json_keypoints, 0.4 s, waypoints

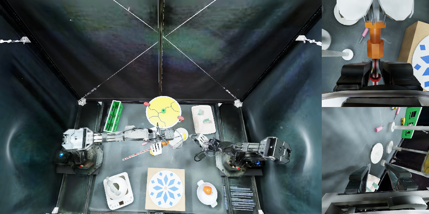R 137 -219 65, 37 67 -65, 31 57 76, 44. L 49 -3 207, 0 -35 -94, -97 -23 9, 10. Camera -204 -2 1250, 43 0 -90, 1 -100 1
{"right": {"points": [91.8, -298.4, 142.6, 126.6, -236.6, 40.7, 146.4, -200.4, 89.4]}, "left": {"points": [49.3, 38.6, 319.9, 34.6, -6.4, 208.7, 63.6, 0.5, 206.1]}}

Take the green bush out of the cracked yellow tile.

{"right": {"points": [92.2, -301.6, 138.3, 126.4, -243.1, 34.2, 147.7, -205.7, 82.1]}, "left": {"points": [22.4, 27.7, 269.8, 13.2, -1.9, 153.5, 32.7, 2.3, 152.6]}}
